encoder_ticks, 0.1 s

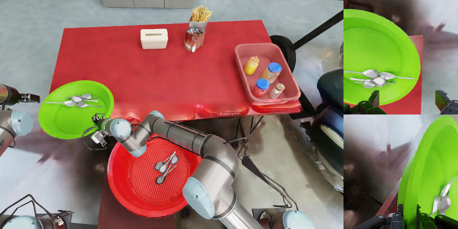R joints 142 -33 61 -163 -88 92, 486 339 94, 41 56 -72, 47 55 69, 18. L joints 85 -99 117 -132 -88 -4, 520 599 274, 42 0 -91, 0 100 0, 87. Camera -2 -2 1078, 49 -4 -87, -2 -100 3
3658,1676,2747,198,1047,3092,18,3016,923,3376,541,1046,1998,87

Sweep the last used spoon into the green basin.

3559,1709,2728,160,1123,2990,0,3016,923,3376,541,1046,1998,87
